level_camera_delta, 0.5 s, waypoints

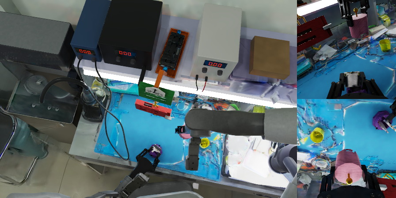R 149 946 239, 0 99 15, -100 0 2, 55. L 24 1036 177, 62 5 78, 74 27 -61, 33. Camera 1163, 0 93 37, 100 0 0

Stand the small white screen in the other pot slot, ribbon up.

R500499501500500500490 L498508501498500501490
